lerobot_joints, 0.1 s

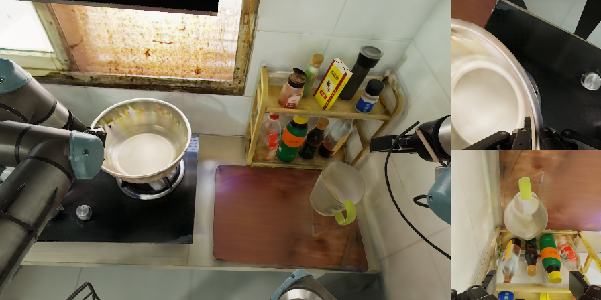R joints 46 -126 110 -96 -70 -42, 381 -361 426, 48 2 -88, -3 100 0, 87. L joints 83 -105 116 -109 -102 -41, 417 332 269, 12 -21 -97, -53 81 -25, 8. Camera 12 36 919, 57 -5 -82, 2 -100 7
{"right_j1.pos": 45.9, "right_j2.pos": -125.6, "right_j3.pos": 110.3, "right_j4.pos": -95.7, "right_j5.pos": -69.9, "right_j6.pos": -41.9, "right_grip.pos": 100, "left_j1.pos": 82.7, "left_j2.pos": -105.4, "left_j3.pos": 116.0, "left_j4.pos": -109.3, "left_j5.pos": -101.7, "left_j6.pos": -41.2, "left_grip.pos": 9}

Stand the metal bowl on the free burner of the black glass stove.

{"right_j1.pos": 45.9, "right_j2.pos": -125.6, "right_j3.pos": 110.3, "right_j4.pos": -95.7, "right_j5.pos": -69.9, "right_j6.pos": -41.9, "right_grip.pos": 100, "left_j1.pos": 82.7, "left_j2.pos": -104.9, "left_j3.pos": 117.6, "left_j4.pos": -111.2, "left_j5.pos": -101.7, "left_j6.pos": -41.2, "left_grip.pos": 0}
